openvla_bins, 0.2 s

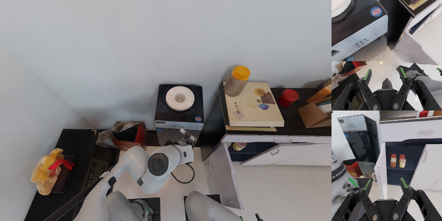R 466 590 828, -13 -71 69, 99 -14 4, 86. L 87 207 777, 33 11 94, 79 51 -34, 86. Camera 1305, -4 -51 -86

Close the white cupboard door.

123 128 128 128 128 128 255 128 128 128 128 128 128 255
